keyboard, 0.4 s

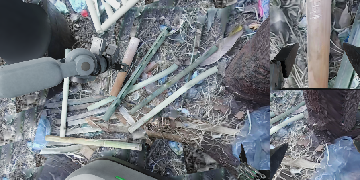R 200 641 -99, -2 60 80, 100 3 1, 101. L -293 776 210, 8 97 21, 94 -1 -34, 70. Camera 851, -28 95 11, 96 28 0

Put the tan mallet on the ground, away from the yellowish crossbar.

L> a1 f28 w1 i1 x3
